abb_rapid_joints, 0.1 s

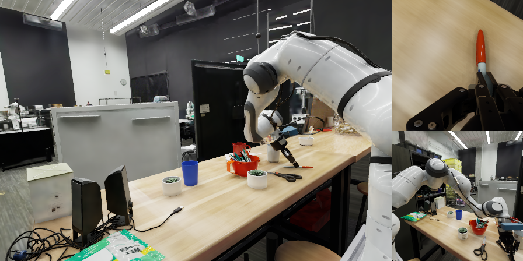R joints 4 47 -48 -103 2 127 -72, 399 -466 21, -49 -33 -81, -55 83 0, 8. Camera -23 545 351, 76 -64 -13, -65 -76 -5
MoveAbsJ [3.6,47.5,-48.0,-102.9,1.8,127.3,-72.3], vmax, fine, tool0;
g_MoveTo 8.1;

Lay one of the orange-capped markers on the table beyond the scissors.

g_MoveTo 2.9;
